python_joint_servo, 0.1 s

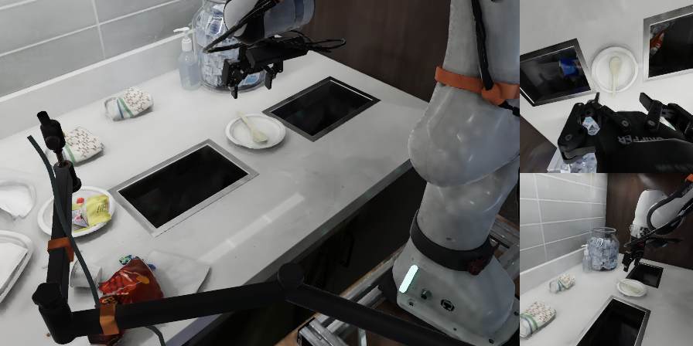R joints -4 14 0 -129 -1 150 7, 573 -46 114, 12 -2 -99, 19 98 0, 88. Camera -218 600 726, 58 -49 -65, -64 -77 1
arm.servo_j([-0.074, 0.239, -0.004, -2.247, -0.012, 2.623, 0.122])
arm.gripper.move(0.088)

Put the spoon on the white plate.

arm.servo_j([-0.075, 0.247, -0.002, -2.233, -0.007, 2.614, 0.118])
